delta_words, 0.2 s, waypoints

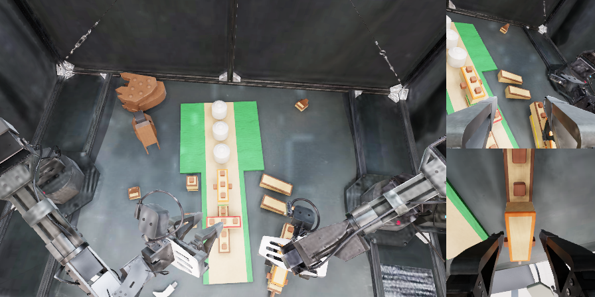R 163 803 68, 1 100 -1, 94 -1 -34, 47. L -22 627 137, 65 39 65, 75 -47 -46, 50. Camera 867, 1 90 44, 100 -1 0

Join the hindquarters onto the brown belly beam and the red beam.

R left 1 up 44 away 4 tipright 1 open 9 L up 1 tipaway 1 close 1
